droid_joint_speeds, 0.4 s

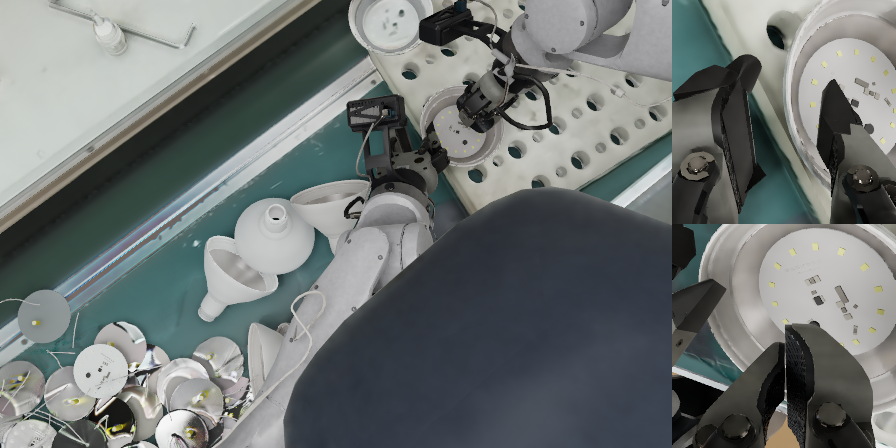R joints -59 -11 43 -108 15 17 58, 312 -297 127, 4 41 -91, -1 -91 -41, 0. L joints 58 -93 -18 -80 41 29 -24, 338 -239 112, 47 -67 -58, -55 -73 40, 23. Camera 190 25 1049, 13 -10 -99, -62 -78 0

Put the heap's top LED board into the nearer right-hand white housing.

[0.07, -0.08, 0.03, -0.07, 0.03, 0.33, 0.07, 0.72, -0.09, 0.36, -0.09, -0.51, -0.03, 0.12, -0.31, 0.36]
